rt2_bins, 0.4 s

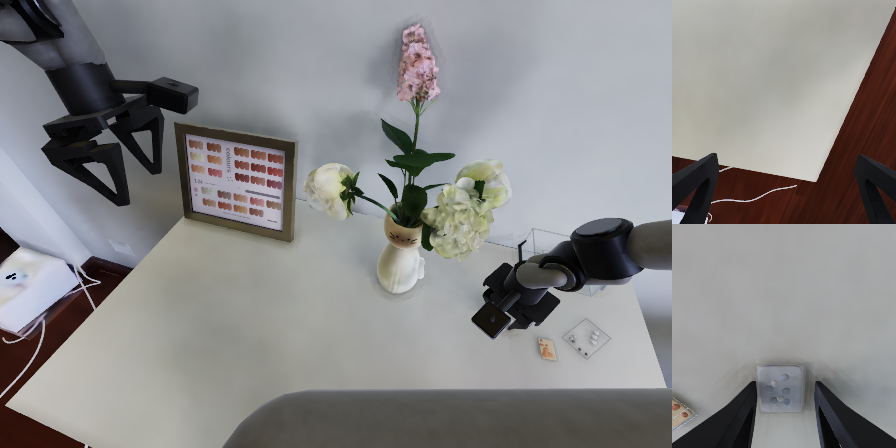R 370 -247 12, 0 0 -100, 79 61 0, 37. L 399 312 313, -21 -15 -97, -98 -2 22, 86. Base. Camera 65 61 575, 70 0 -72, 0 -100 0

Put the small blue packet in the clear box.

0 130 128 129 128 127 129 211 128 128 128 128 128 128 11 128 128 128
